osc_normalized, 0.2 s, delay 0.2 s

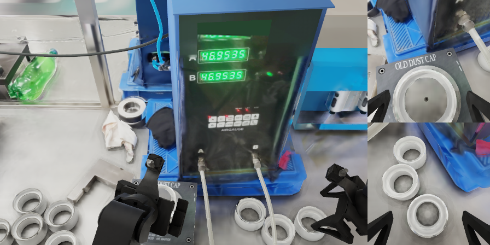R 403 -257 81, 28 60 -74, 90 -43 -1, 87. L 392 88 128, 67 -25 -70, -34 -94 1, 94. Camera 11 21 762, 69 3 -72, 3 -100 -1

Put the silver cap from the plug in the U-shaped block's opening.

[0.000, 0.000, 0.000, 0.000, 0.000, 0.000, -0.76, -0.003, 0.001, -0.005, -0.004, 0.005, -0.002, -0.07]
